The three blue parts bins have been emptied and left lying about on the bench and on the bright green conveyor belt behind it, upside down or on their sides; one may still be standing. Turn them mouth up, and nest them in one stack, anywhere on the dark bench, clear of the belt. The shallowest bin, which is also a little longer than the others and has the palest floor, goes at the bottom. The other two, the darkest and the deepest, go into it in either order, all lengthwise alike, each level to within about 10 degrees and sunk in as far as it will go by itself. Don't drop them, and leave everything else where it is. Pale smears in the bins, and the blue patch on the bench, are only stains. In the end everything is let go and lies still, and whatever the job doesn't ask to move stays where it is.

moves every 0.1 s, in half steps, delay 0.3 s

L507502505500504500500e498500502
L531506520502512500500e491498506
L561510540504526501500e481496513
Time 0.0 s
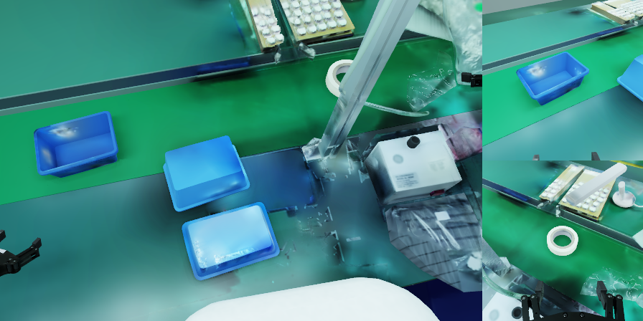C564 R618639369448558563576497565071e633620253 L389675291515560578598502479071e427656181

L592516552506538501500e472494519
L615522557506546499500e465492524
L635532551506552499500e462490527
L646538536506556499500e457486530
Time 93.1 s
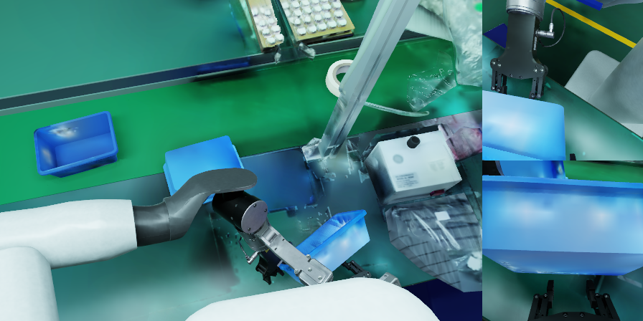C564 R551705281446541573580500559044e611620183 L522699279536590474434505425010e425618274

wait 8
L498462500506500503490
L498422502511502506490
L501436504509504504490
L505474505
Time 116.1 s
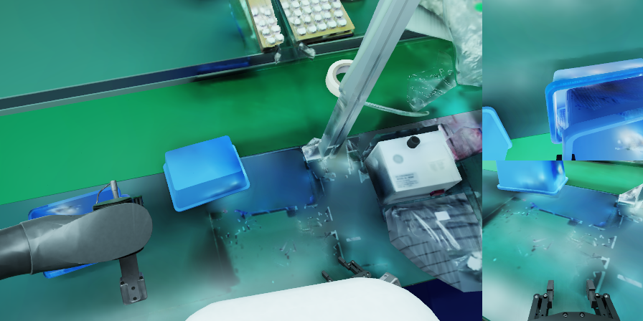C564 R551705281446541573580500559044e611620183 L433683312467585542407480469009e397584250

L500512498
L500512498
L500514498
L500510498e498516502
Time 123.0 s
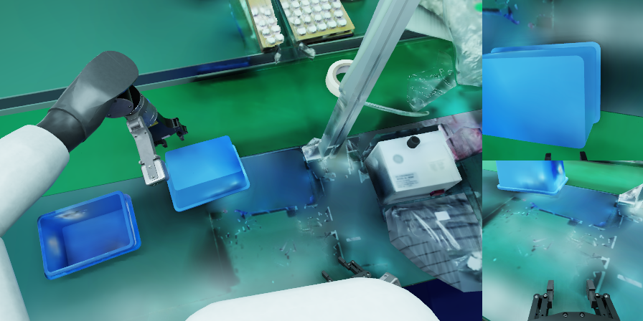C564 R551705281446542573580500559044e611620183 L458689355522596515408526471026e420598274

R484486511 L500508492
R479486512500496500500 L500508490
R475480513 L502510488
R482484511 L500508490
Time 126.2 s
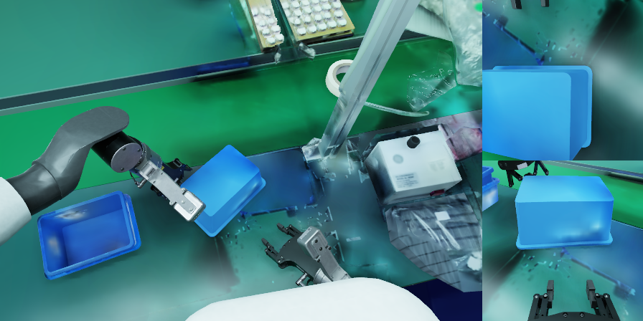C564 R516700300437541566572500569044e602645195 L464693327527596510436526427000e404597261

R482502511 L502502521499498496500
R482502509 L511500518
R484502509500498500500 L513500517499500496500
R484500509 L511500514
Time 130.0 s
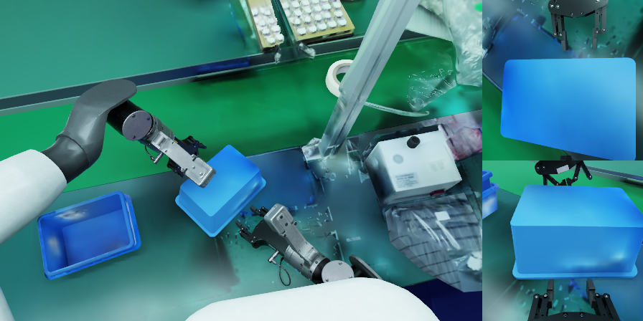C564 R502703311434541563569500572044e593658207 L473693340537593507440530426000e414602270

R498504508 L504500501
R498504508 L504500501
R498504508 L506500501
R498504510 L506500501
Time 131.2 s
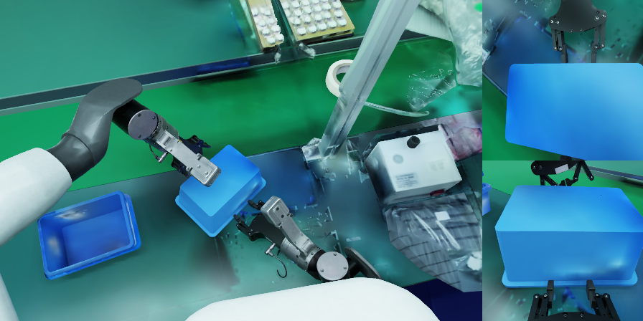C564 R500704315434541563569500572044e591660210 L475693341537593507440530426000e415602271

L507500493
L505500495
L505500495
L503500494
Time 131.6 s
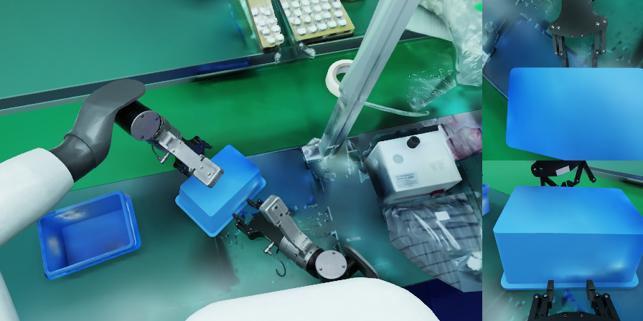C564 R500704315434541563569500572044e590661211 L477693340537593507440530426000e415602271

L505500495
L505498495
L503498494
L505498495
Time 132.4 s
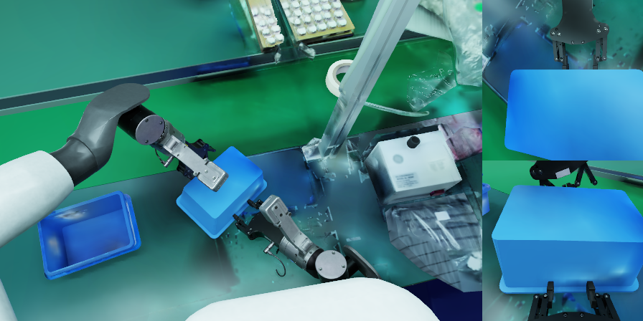C564 R500704315434541563569500572044e590661211 L478693339537593508441530425000e415602271

hold
hold
hold
hold
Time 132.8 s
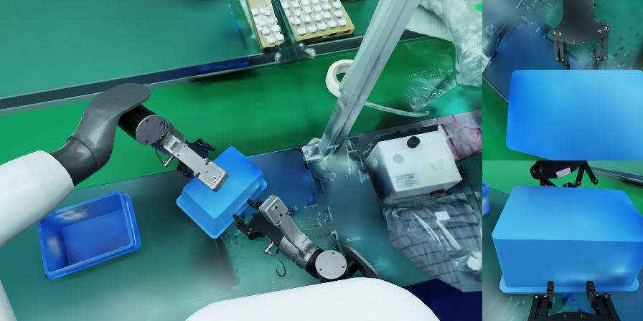C564 R500704315434541563569500572044e590661211 L478693339537593508441530425000e415602271

L503502493
L508502489498502500500
L513492486
R502500500 L518482481
L520480481
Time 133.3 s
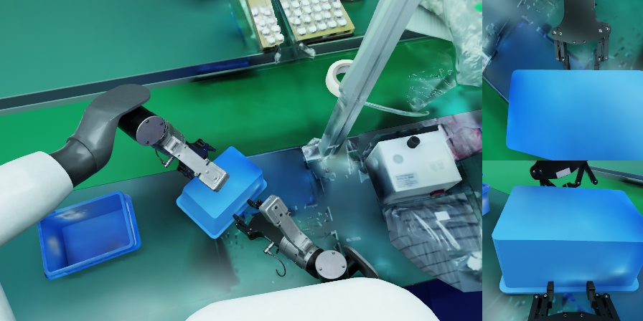C564 R500704315434541563569500572044e590661211 L478693339537593509441530425000e414601270

L522484480
R502498500 L522486480
L523486478
R500496502 L522488480
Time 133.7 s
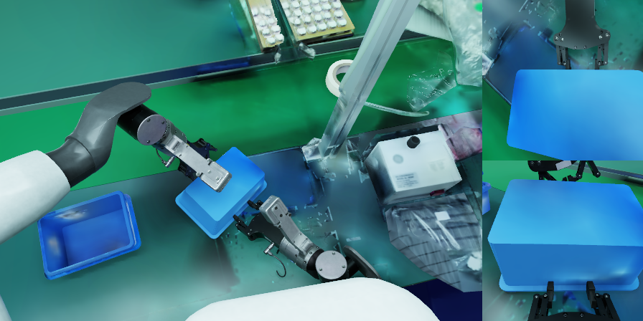C564 R500705315434541563569500572044e590661211 L480689337536593509441530425000e413600270

R500494502 L520490479
R500492502 L520492479
R502492502 L520492479
R502492502 L518494481
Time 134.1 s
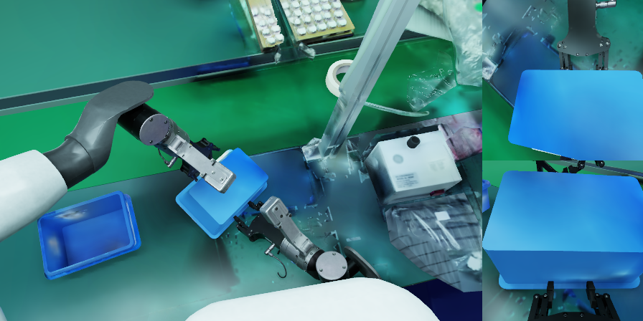C564 R501706315434542563569500572044e591660210 L482686336536593509441530425000e413598269

R500490502 L516496481
R500490502 L516498483
R499490504 L513498484
R499490504 L513498484
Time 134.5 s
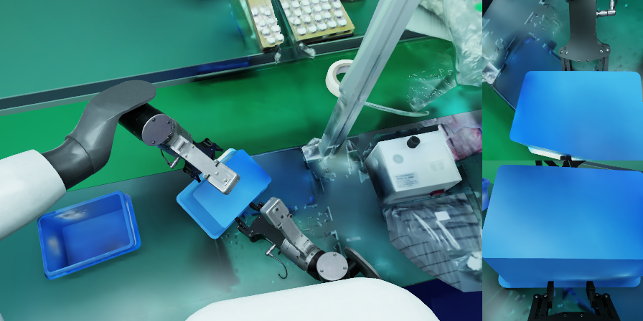C564 R501706314434542563569500572044e591660210 L483684334537593509441530425000e412597269

R499488504 L514498482
R500488502 L514498482
R500488502 L514498482
R497488504 L514500482
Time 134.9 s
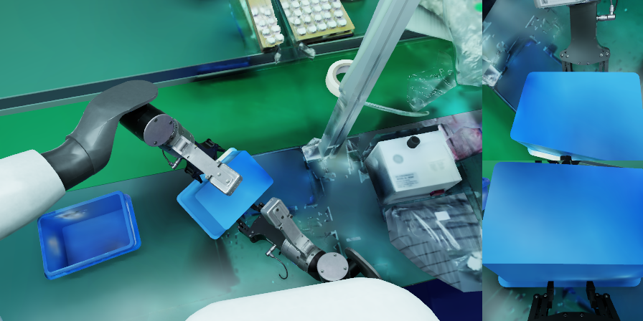C564 R501706314435542563569500572044e591660210 L485683333537593509441530425000e412597269

R497488504 L511500484
R499488504 L512498482
R499488504 L514498482
R497488504 L509502485
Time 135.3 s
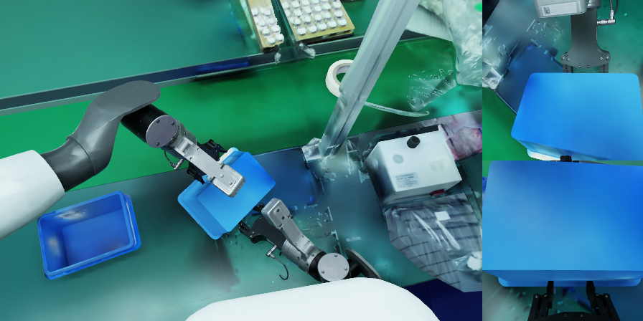C564 R502706314435543563569500572044e591660210 L486682332537593509441530425000e412596269

R497488504 L507504487
R497488504 L506504489
R497488506 L506506489
R497488506 L504506489
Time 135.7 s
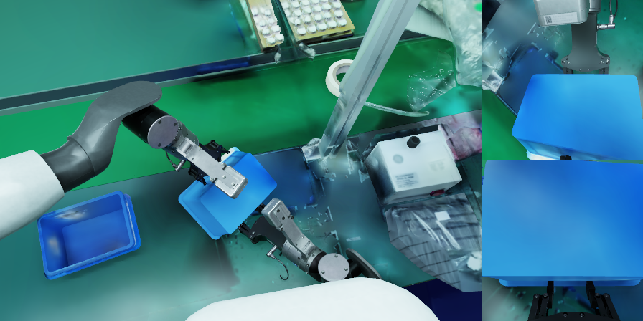C564 R502706314435543563569500572044e592660210 L487681331537592508441531425000e412595269

R497488506 L504506489
R497488504 L504506489
R497488504 L504506489
R500488502 L514500482
R502488502 L521494476
R502488500 L521492474
R502488500 L522494472
R502488500 L522494472
R502488500 L519496473
R502488500 L519498475
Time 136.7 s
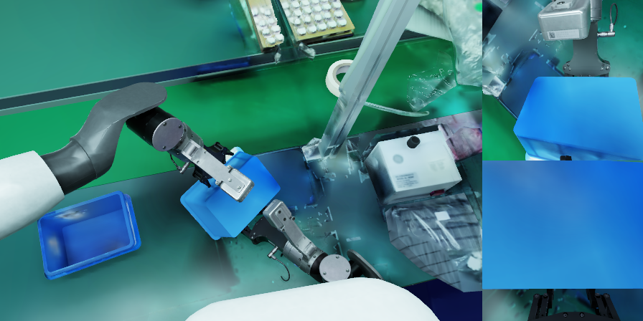C564 R502706313435542563569500572044e592659209 L490679328537592508441531425000e412594269

R502488500 L519498473
R502490500 L519498475
R504490499 L519500473
R504490499 L521500474
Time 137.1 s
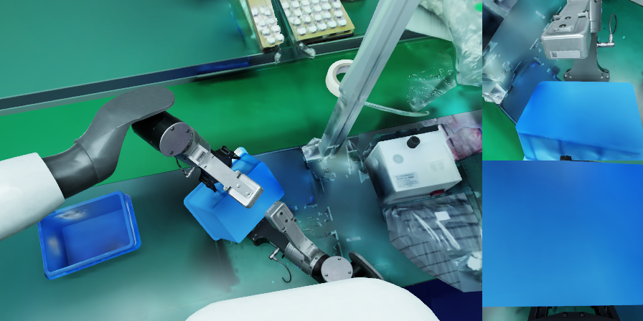C564 R503706312435542563569500572044e593659208 L494677325537592508441531425000e412594268

R504490499 L519502475
R509490496 L519502477
R514490491 L519502475
R512492490 L519502477
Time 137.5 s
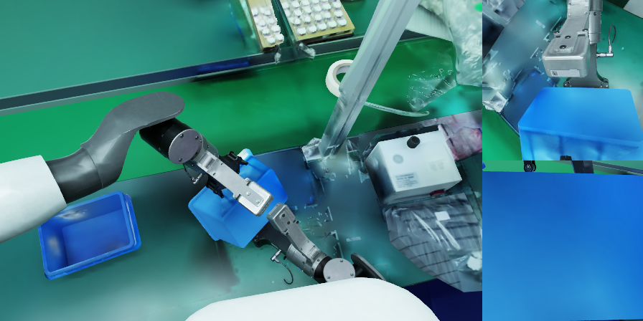C564 R504706311434542563569500572044e594658207 L498676321538592508441531425000e412593269

R514494489 L518504479
R517496485 L518504479
R517498487 L518504479
R519498485 L516498479
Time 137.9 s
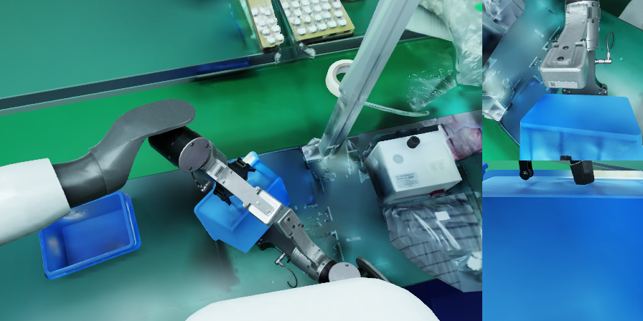C564 R507705309434541563569500572044e596656205 L502676317538592508441530425000e413593269

R522496482 L514494480
R522498480 L514488482
R517502485 L510488492
R520504483 L507484497
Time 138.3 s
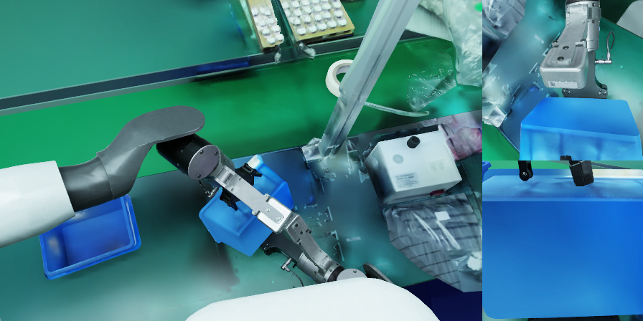C564 R510705306434541563569500572044e598653203 L505675313537592507441530425000e414592270

R520502481 L504482499
R522504480 L504480499
R520504483 L504482501
R517504485 L504484501
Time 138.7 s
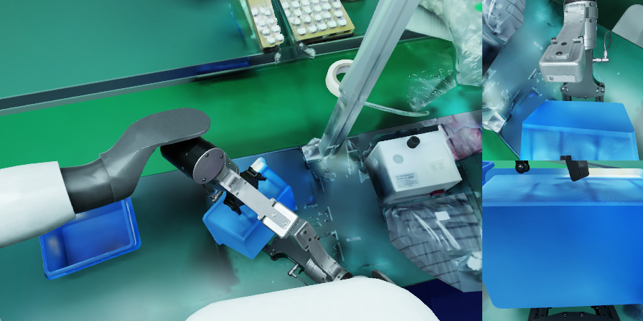C564 R513704303434540563569500572044e601650200 L506673312537593506440529425000e414591270

R517502485 L504486501
R512502488 L502490500
R510502490 L500488502500500500540
R510502492 L499484504500500500540
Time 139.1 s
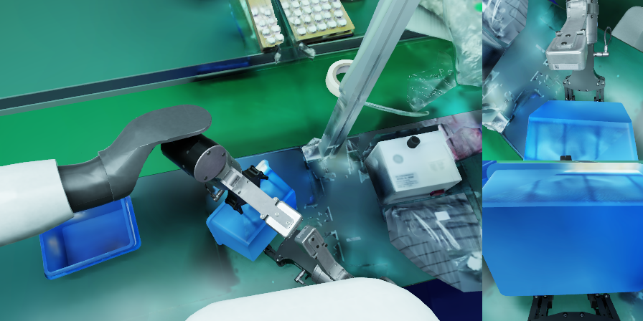C564 R516704300434540563569500572044e603647198 L507670311537593506440529425000e414590270

R512502490 L499482506502500498531
R512502492 L499484506502500498511
R512502492 L497486506
R510502492 L499486504
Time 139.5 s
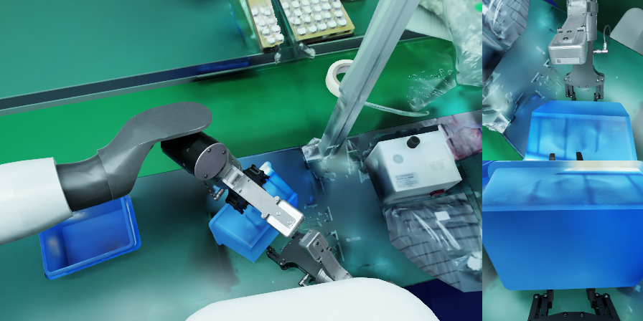C564 R518704298434541563569500572044e604645197 L507668311537592506440529426038e414589270

R507502493 L499488504
R505502495 L497490506
R505502497 L495490507
R505502497 L495488507
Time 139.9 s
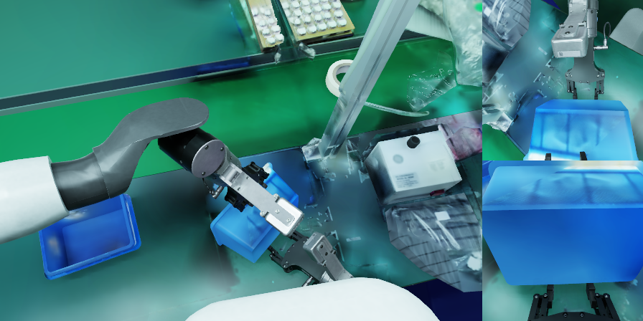C564 R520705297434541563569500572044e605644196 L507666311538592506440530426039e413588269

R507502497 L496488509
R507502497 L497488507
R507502495 L494490509
R507500493 L494492509
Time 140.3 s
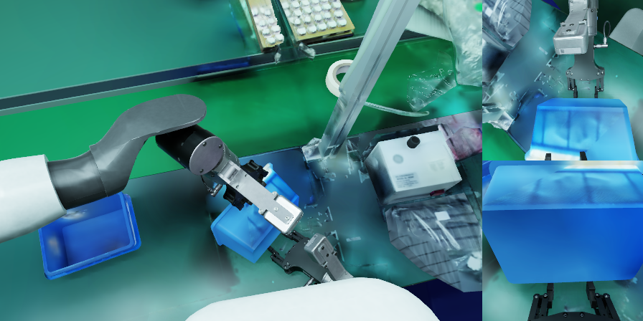C564 R520705297434541563569500572044e605643196 L506665312538592506440530426039e413588269

R508500491 L494492509
R507502495 L497494507
R505504497 L497496506
R502504498 L499496504
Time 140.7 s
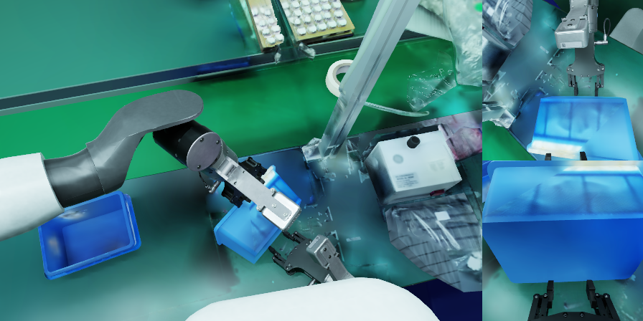C564 R521704296434540563569500572044e606643195 L506664312538592506440530426039e413587269

R502504498 L499496504
R502504498 L499496504
R502504498 L499496504
R502504498
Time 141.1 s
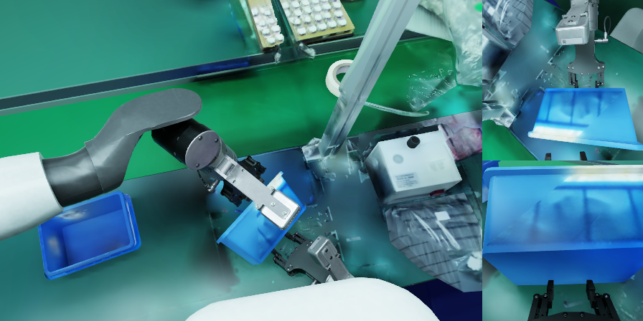C564 R521704296434540563569500572044e606642195 L505664313538592507440530426039e413587268

hold
hold
hold
hold
L491516496494500499500e498508500
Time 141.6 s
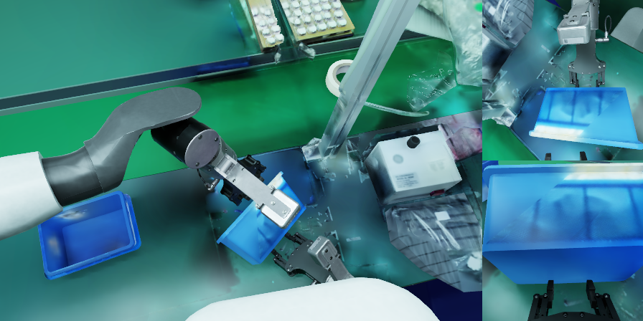C564 R521705295434541563569500572044e606642195 L505663313538592507440530426039e412588268

L467552483476498495500e489530496
L435600465459498492500e478556490
L412628450449496488500e471572482
L404632437450496486500e472576476
L411616436458496488500e476566475
L440578452473496493500e485544483
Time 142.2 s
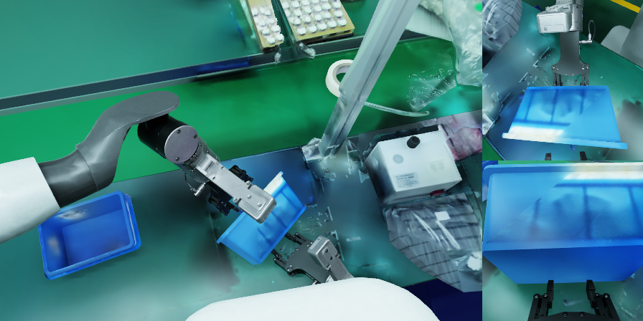C564 R521705295434541563569500572044e606642195 L495678307544589485441515421039e409595266

L474536479488496498500e494520491
L495510493
L501502496
hold
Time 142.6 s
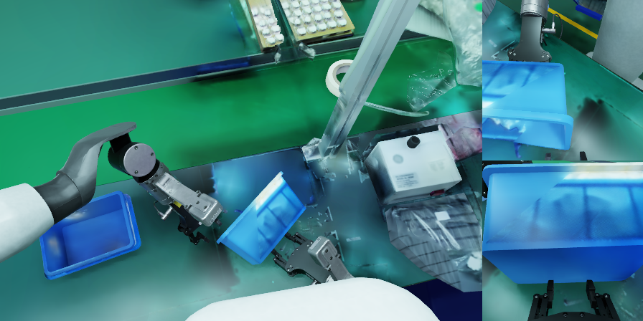C564 R521705295434541563569500572044e606642195 L483694298550581469443503418039e406604263

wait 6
L505506497
L509510494
L512512490500504500500
L512510490
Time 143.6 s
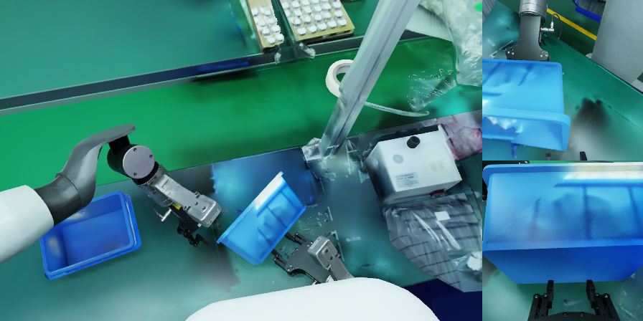C564 R521705295434541563569500572044e606642195 L483694298550581469444503417039e406605263

L512508492e508490510
L509508494e506488509
L507506495
L507504495
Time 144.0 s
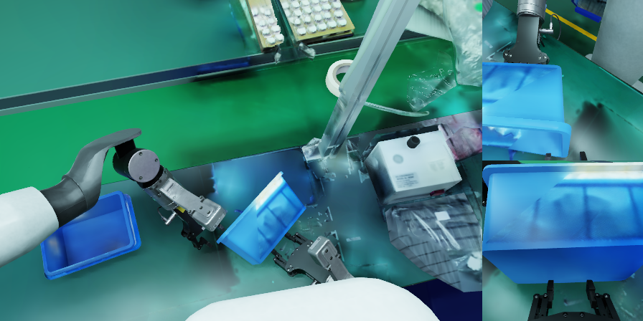C564 R521705295434541563569500572044e606642195 L485697296550580468443502418039e407606263

L507504495
L507506495
L505506497
L505506495
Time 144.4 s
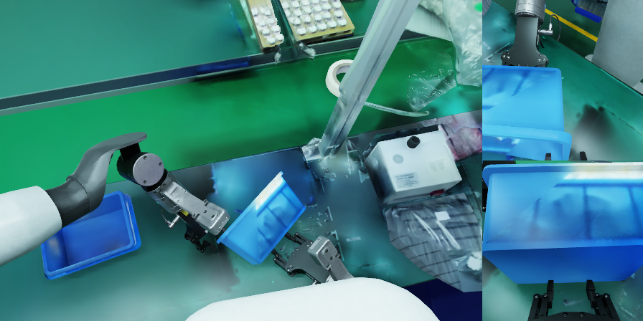C564 R521705295434541563569500572044e606642195 L487697295550581468443503418039e407605264

L507506495
L507506493
L507506495
L507506495
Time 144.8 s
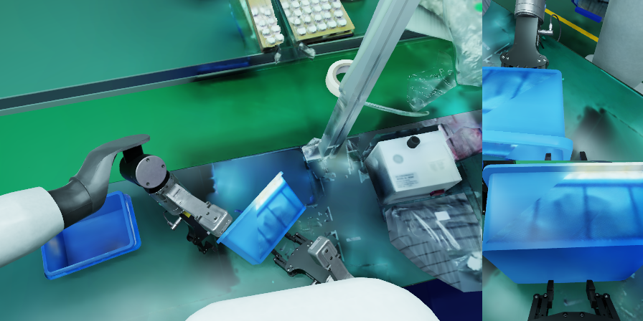C564 R521705295434541563569500572044e606642195 L488698294550581468443503418039e408605265

L507506493
L507508493
L505506497e505494505
L502502498502502500461e505492505
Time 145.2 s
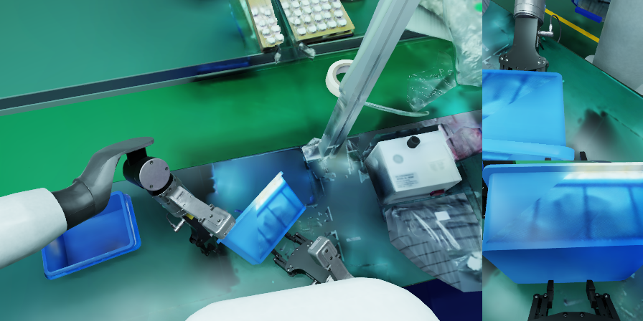C564 R521705295434541563569500572044e606642195 L489699293550581468443503418039e408606265

L500498502502502500461
L500498502502500500473
L500500502500500500491
L498500502500500500491
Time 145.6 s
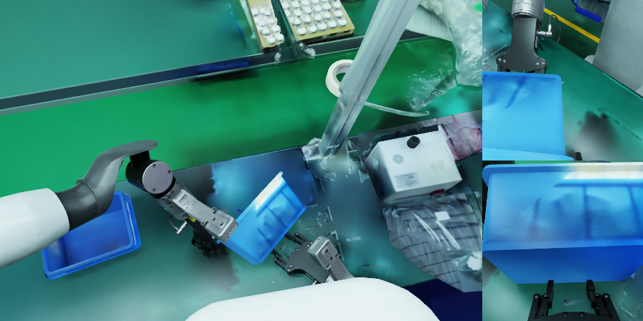C564 R521705295434541563569500572044e606642195 L490700293549581468443503418018e409605266

L498500502500500502491
hold
hold
hold
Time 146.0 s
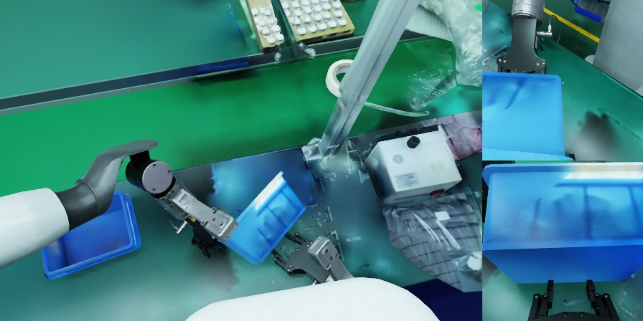C564 R521705295434541563569500572044e606642195 L490700293549581468442503418009e409605266

hold
L500460500506502503491
L500422500511504506491
L501436504509504504491
L503472505
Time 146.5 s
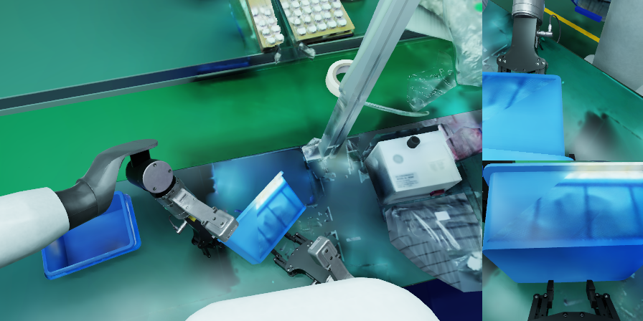C564 R521705295434541563569500572044e606642195 L489698292548582468442502418009e408603265

L502494500
L504496501
L504496501
L504496501
